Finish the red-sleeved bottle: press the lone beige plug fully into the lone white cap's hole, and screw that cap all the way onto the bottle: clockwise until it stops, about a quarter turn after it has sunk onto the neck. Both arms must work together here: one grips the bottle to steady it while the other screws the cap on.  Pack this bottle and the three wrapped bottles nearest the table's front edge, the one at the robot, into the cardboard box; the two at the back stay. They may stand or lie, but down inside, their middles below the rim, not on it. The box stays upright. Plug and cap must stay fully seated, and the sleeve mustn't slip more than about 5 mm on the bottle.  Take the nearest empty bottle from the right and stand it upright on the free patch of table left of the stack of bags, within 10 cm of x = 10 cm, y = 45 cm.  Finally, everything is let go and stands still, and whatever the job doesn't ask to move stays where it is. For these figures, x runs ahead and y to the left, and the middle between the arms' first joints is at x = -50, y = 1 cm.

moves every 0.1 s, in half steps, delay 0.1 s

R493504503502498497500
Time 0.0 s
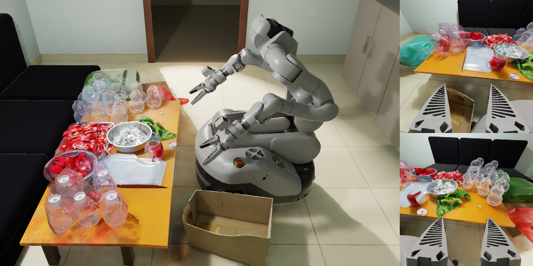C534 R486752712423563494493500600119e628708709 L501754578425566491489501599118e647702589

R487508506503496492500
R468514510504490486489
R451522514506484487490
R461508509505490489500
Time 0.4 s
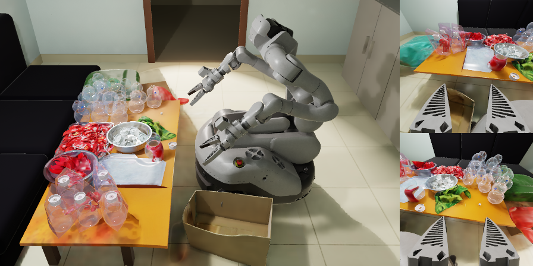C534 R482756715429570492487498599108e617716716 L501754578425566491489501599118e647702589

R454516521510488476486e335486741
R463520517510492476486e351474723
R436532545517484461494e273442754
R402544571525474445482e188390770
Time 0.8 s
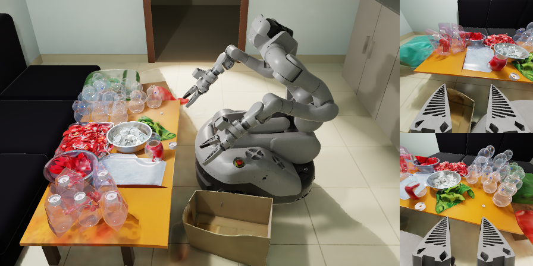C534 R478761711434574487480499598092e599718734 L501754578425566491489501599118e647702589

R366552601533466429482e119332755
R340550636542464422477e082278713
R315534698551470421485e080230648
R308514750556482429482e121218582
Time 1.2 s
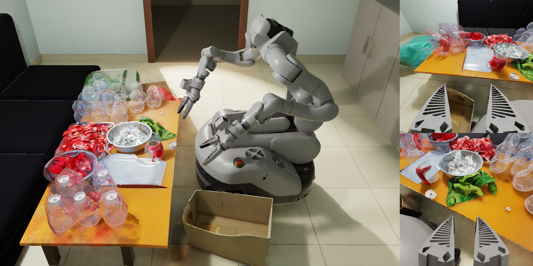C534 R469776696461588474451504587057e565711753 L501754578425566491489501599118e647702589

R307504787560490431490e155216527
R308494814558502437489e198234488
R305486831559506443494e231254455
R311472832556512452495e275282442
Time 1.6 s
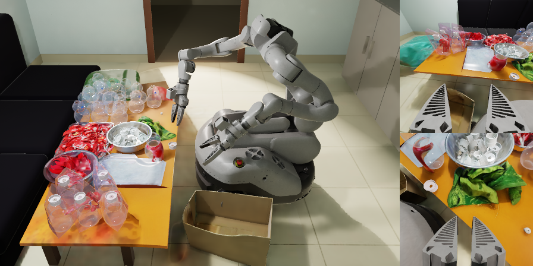C534 R462785694484596478437508578039e534696756 L501754578425566491489501599118e647702589

R321456820551514464500e312310435
R339438788546516475500e356344440
R360422740536514487500e396380451
R392416666525512497500e435416469
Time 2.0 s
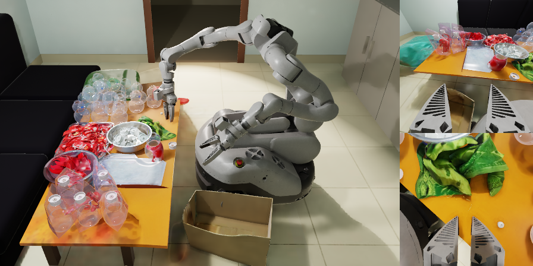C534 R449787725502600496441504580037e516680751 L501754578425566491489501599118e647702589

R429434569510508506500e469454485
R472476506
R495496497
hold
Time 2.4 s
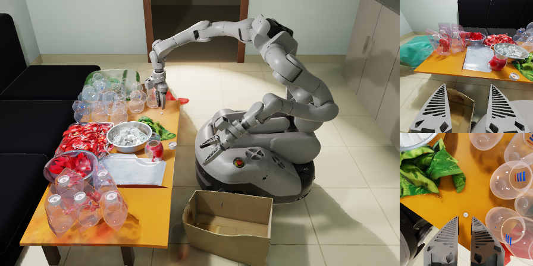C534 R440779734499600501443499582037e510672748 L501754578425566491489501599118e647702589

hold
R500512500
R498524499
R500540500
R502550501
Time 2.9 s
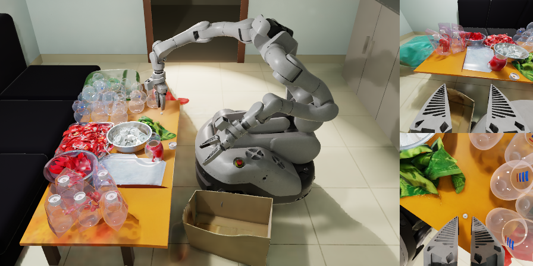C534 R439782734499600500444499583037e510673748 L501754578425566491489501599118e647702589

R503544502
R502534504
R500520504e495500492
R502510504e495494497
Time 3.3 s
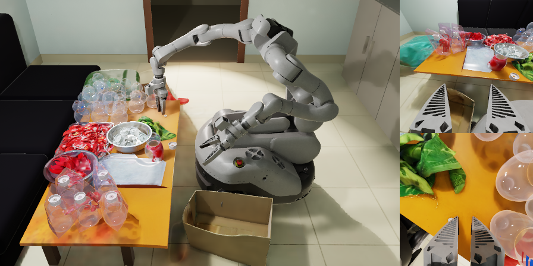C534 R440790734500600501443499582037e509676746 L501754578425566491489501599118e647702589

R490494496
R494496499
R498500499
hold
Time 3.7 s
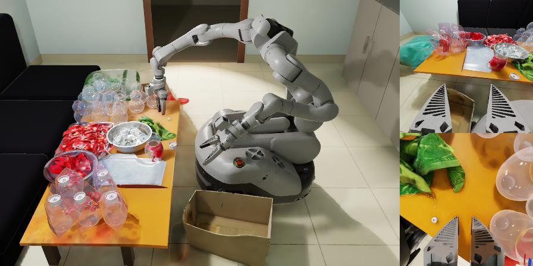C534 R439790734499600501443499582037e509676745 L501754578425566491489501599118e647702589

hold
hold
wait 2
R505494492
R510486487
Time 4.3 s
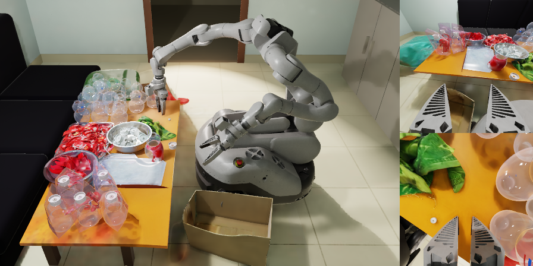C534 R439789733499600500443499582037e509675746 L501754578425566491489501599118e647702589

R523470474
R533460462
R548474450
R561492444e510502514
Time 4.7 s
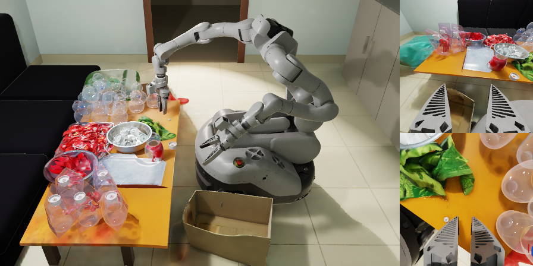C534 R443783726498600499444499583037e511674749 L501754578425566491489501599118e647702589

R560510453e508502510
R537506467
R520518484
R514532497
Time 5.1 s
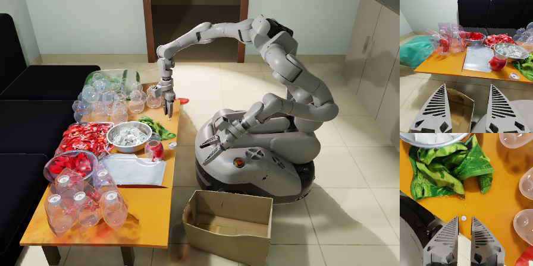C534 R453785716499600500444499583037e512675750 L501754578425566491489501599118e647702589

R504532500e495494497
R502526501e492486497
R485500493
R489496495
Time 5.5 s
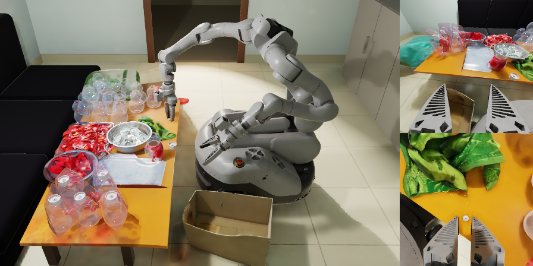C534 R454790716499600501443499582037e512675750 L501754578425566491489501599118e647702589

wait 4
R499498502
hold
R499498502500498500495
R499498502500500500495e496488500
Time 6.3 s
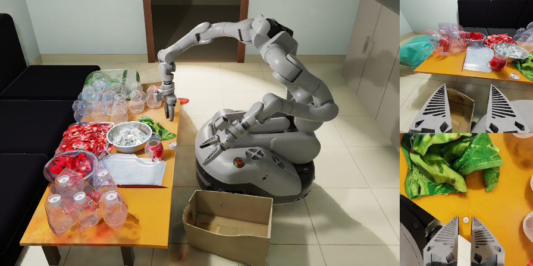C534 R453790715499600500443500582036e512675750 L501754578425566491489501599118e647702589

R499498502500500500490e496490500
R493494496499500502490
R497498498500500500490
R496498500502500501490
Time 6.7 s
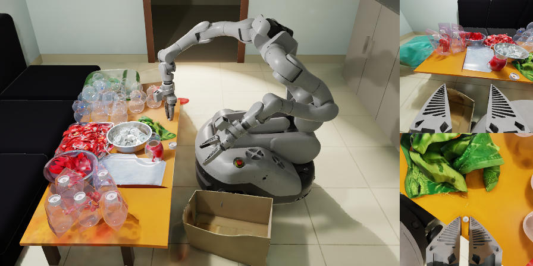C534 R454790716500600500443500582019e512673750 L501754578425566491489501599118e647702589

R497498501502500501491
R501498498500500500493
R505498496498500499495
R504498498498500499495
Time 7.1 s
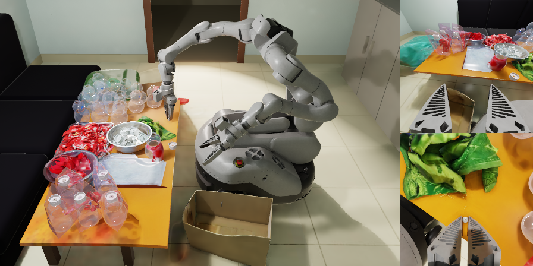C534 R453790716499600501443499582015e511673750 L501754578425566491489501599118e647702589

R503498499500500500505
hold
R501488498
R503476499
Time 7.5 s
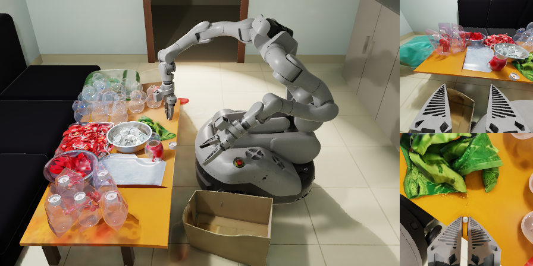C534 R453789716499600501443499582015e511672751 L501754578425566491489501599118e647702589

R502444501
R502418501e493448515
R502416482500492500500e489442507
R494416464499482502500
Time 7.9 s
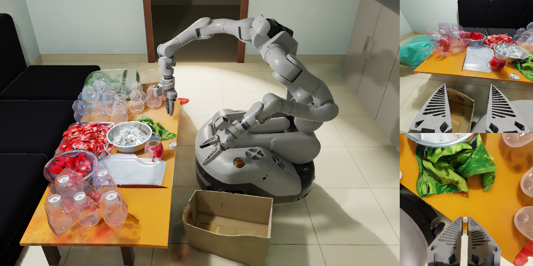C534 R454779715500600500442499582015e511668752 L501754578425566491489501599118e647702589

R505444428500466500500
R510472405502456501500
R518490377500446500500
R522496367501440498500e453470428
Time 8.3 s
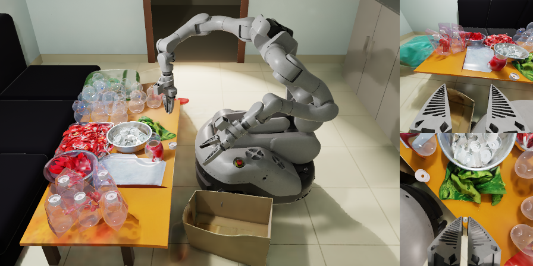C534 R456769697499600500421499561015e504660744 L501754578425566491489501599118e647702589

R522496356500438500500e453462416
R509488350500438504500
R514492358499440502500
R518496365500442500500
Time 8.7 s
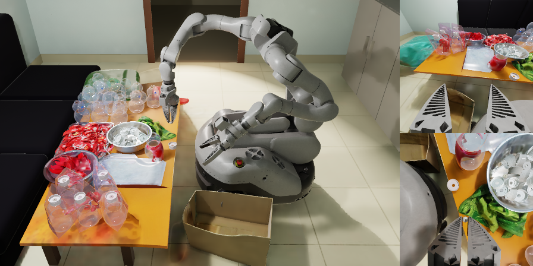C534 R460769669500600500403500522015e497655728 L501754578425566491489501599118e647702589

R512502383499452502500
R511508396499458502500
R508528427500474500500
R507542448500486500500
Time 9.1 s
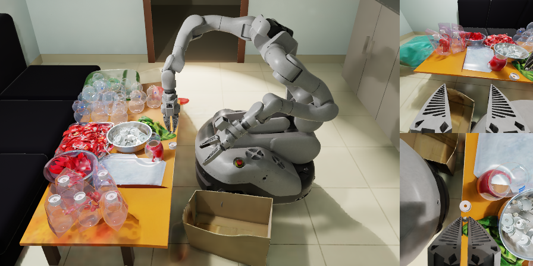C534 R462771649499600499400499494015e494654714 L501754578425566491489501599118e647702589

R507542474
R508532484
R503518495
R503508499
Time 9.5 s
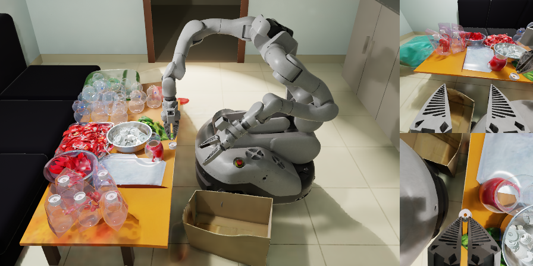C534 R463777645500600500400500492015e494658708 L501754578425566491489501599118e647702589

hold
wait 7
R499510502
R499520502
R499532502
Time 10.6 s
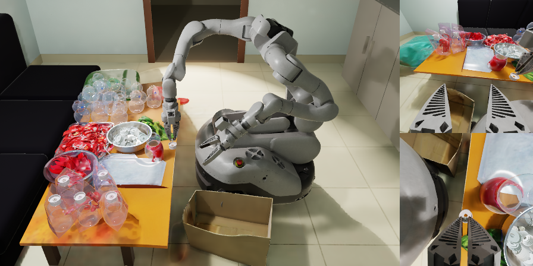C534 R463779646499600500400499492015e494659708 L501754578425566491489501599118e647702589

R499538502
R500530500
R501520498
R501516498
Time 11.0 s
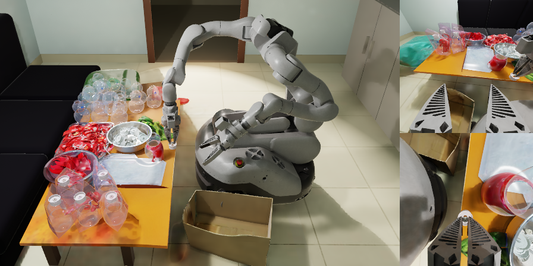C534 R462785646499600500400499492015e495663707 L501754578425566491489501599118e647702589

R500516500
R500512500
R501508498
R500504500
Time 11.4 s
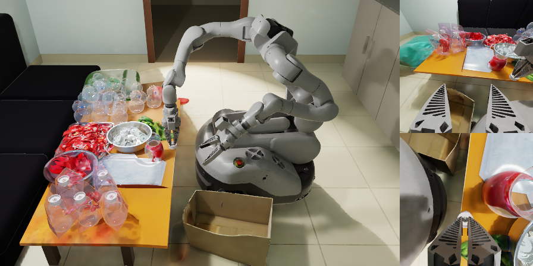C534 R462787646500600500400500492015e495664707 L501754578425566491489501599118e647702589

hold
R498500499
R498496499
R498496499500500500514
R498496499500500500506
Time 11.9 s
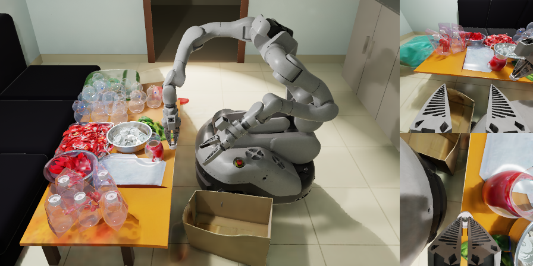C534 R463787646500600500400500492018e495664707 L501754578425566491489501599118e647702589

hold
hold
hold
hold
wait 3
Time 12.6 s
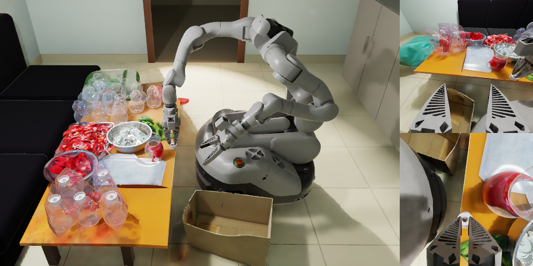C534 R462787646499600500400499492020e495664707 L501754578425566491489501599118e647702589

hold
R502492501 L493500503500504500500
R503484499 L486500508502508501500
R503476499496498500500 L471502520501518503500
R503472499492498497500 L457502527502526504500
R499480497482492496540 L435500537503538507500
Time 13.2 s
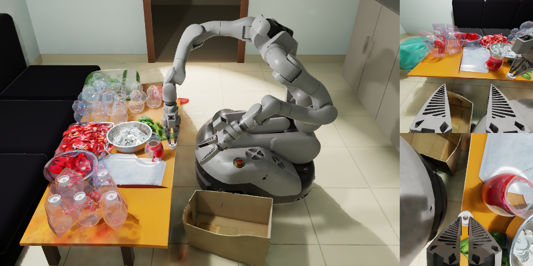C534 R462783646500600498400499490020e495662712 L496755581424565501500499600118e641704581

R501490494471486494540 L421498543503546507500
R497496501463480491532 L405496549501554510500
R498494499459478491514 L394494552503560511500
R499494502465482492507 L389494549503562511494
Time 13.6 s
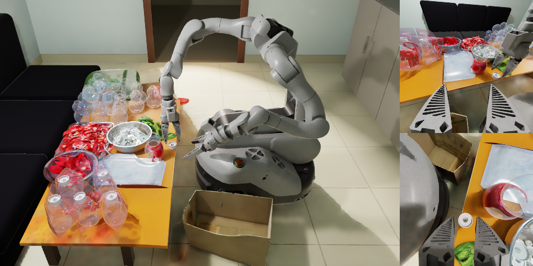C534 R462781645507596474403501476068e497661725 L480756593427560533538496593118e623708561

R504500505472486492500 L387490545501560513494
R502502504480490494500e519532533 L392490541501556513494
R502504504488494497500e515528521 L396488534500554512500
R503504502494498499500 L404484525500546512500
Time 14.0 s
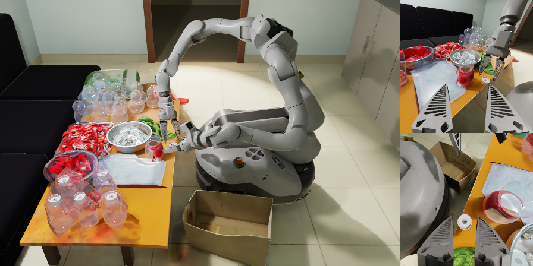C534 R462781645513591460405500468069e500665734 L462757606445555563573495568110e594705544

R502504501 L411478515501538513500
L427482511501528510500
L436480507499522509500e401466492
L458484507500516507500e430466492
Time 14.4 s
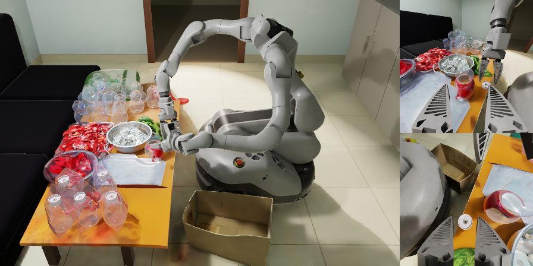C534 R462781645514591460405500468069e501666735 L451757611458551575586498550110e572702541

L467482493499508506500
L483490497
L494494499
hold
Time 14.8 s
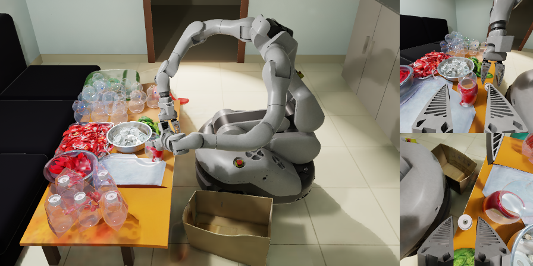C534 R463781645514590460405500468069e501667735 L446755611460551577589501546110e563698540

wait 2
R499508502 L496506507
R500516504 L493510515
R501528503 L483520532
R503536499 L475528543e470502514
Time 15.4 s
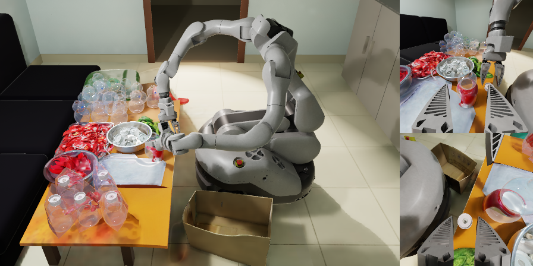C534 R462783646514590460405500468069e501668735 L445757613461551577589501545110e561698541

R503532499 L474526550e467500515
R503524499 L471520543
R503512499 L474520542
R503506499 L475522541
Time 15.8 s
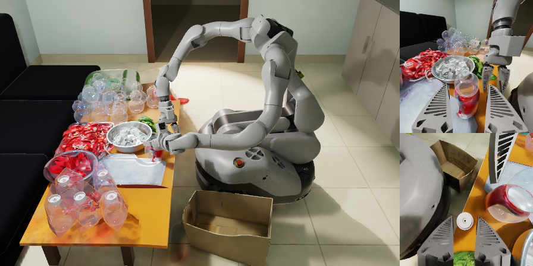C534 R462788646514590459405500468069e502671734 L441763623461551577589501545110e556700545

L481514531
L485506521
L492502509
L495500504
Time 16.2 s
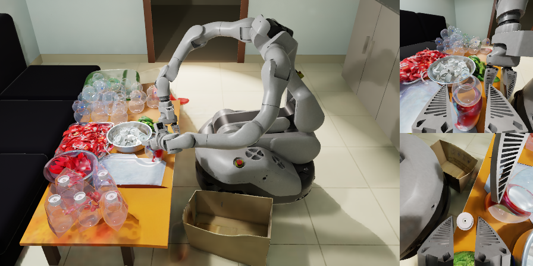C534 R462788646514590459405500468069e502671734 L438766628461551577589501545110e552701548

hold
hold
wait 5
R500500500500500500495 L500500500500500500460
R500500500500500500495 L500500500500500500460
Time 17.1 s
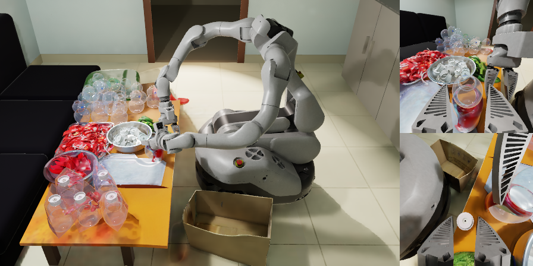C534 R462789646514590460405500468068e502671734 L438766629461551577589501545090e552701549

R500500500500500500490 L500500500500500500460
R500500500500500500490 L500500500500500500460
R500500500500500500490 L500500500500500500460
R500500500500500500490 L500500500500500500460
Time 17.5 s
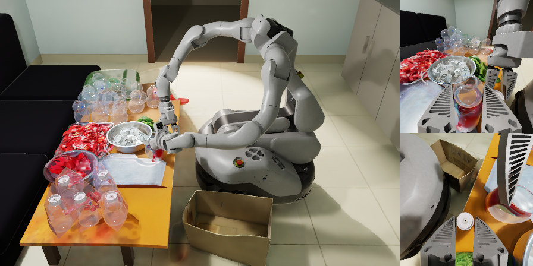C534 R462789646514590460405500468052e502671734 L438766629460551577589501545085e552701549

R500500500500500500490
R500500500500500500490
R500500500500500500495
R500500500500500500495
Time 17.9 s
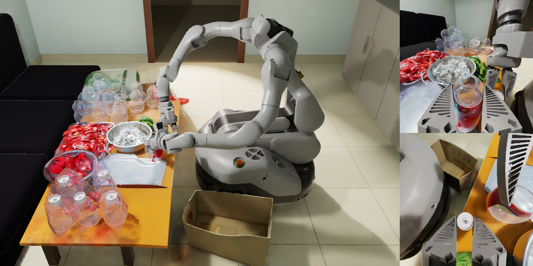C534 R462789646514590460405500468047e502671734 L438766629460551577589501545085e552701549

R500488500500500500495
R500476500500500500505
R494446506 L500496500
R495422508 L500494500
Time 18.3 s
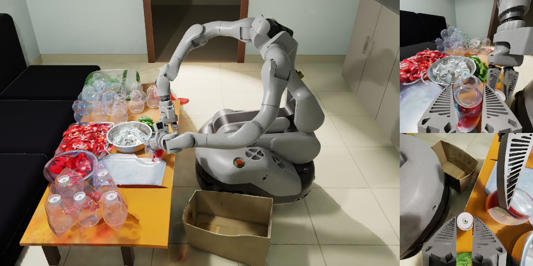C534 R463786645514590460406500467047e501669735 L438766629460551577589501545085e552701549

R493390507 L500492500
R492370509 L499492497
R489360507e506446532 L499490497
R487362506e509454527 L499488497
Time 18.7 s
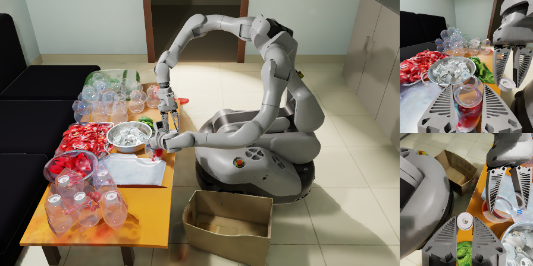C534 R463764646514590460406500467047e501658740 L438765629461551577589501545085e552701548

R481396500 L501488498e497488489
R468412483502502501500 L501490498e497488489
R455444455503502499500 L499494494
R440470437503502499500 L499496497
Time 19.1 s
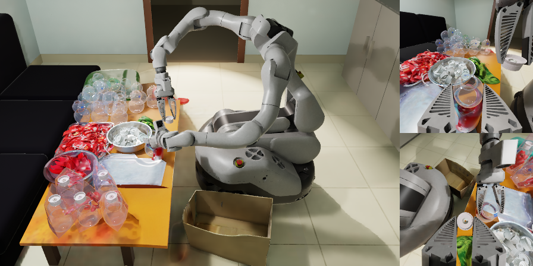C534 R458745644514591460405500467047e500651738 L438764629460551577589501545085e552700547

R441492428504500498500
R444502423504500498500
R450506429
R458506439503498499500
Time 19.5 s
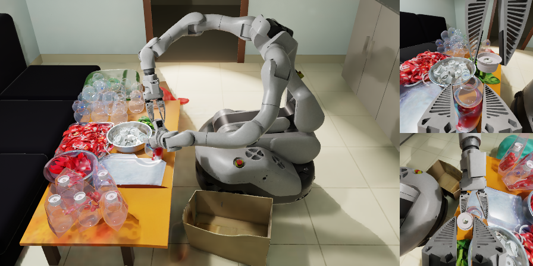C534 R446743631514592463405501469047e495653719 L438763628460551577589501545085e552700547

R473504457
R485502467
R493500484
R500498493
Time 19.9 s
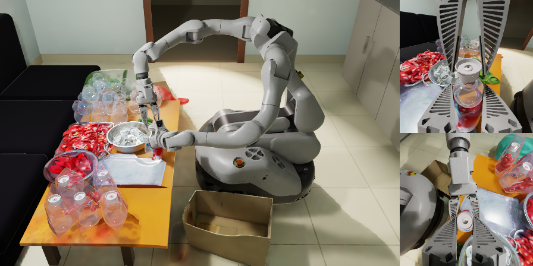C534 R440744624514592464405502468047e494657705 L438763628461551577589501545085e552700547

R501498498
hold
R501496498
R501496498
R501496498
R501496498
R501496498
R501496498
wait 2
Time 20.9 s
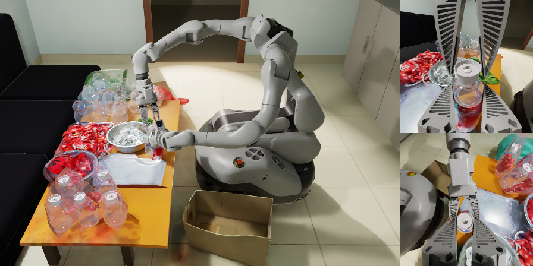C534 R440744623514592464405502468047e494658704 L438763628461551577589501545085e552700547

hold
R496506502
R495516504
R498524503
R501524503
R500524500
